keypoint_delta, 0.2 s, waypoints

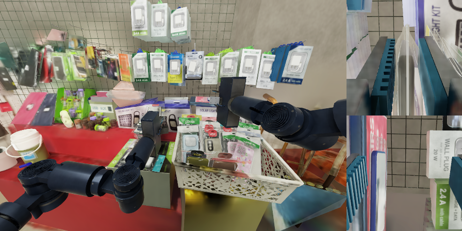R 181 118 510, -8 9 99, 0 -100 9, 44. L -58 228 508, 18 -5 98, 0 100 5, 12. Base. Camera 690, 0 38 93, 100 0 0

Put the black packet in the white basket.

R500500500500504500500496500 L496494506513487496513512498 B500500500
